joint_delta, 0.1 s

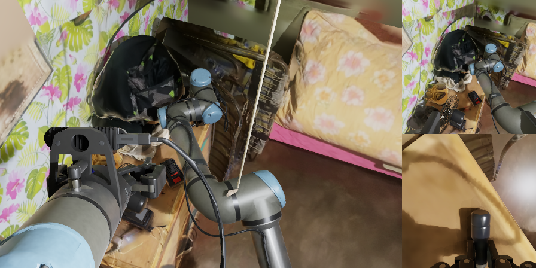R joints -62 -152 -40 -75 93 70, 826 79 15, 2 4 -100, -67 -74 -5, 16. L joints -123 -78 -31 -126 119 -34, 217 79 814, 70 13 -70, 18 -98 0, 87. Camera -9 -90 1313, 51 9 -85, 18 -98 0

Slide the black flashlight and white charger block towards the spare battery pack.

R507519467524493617484
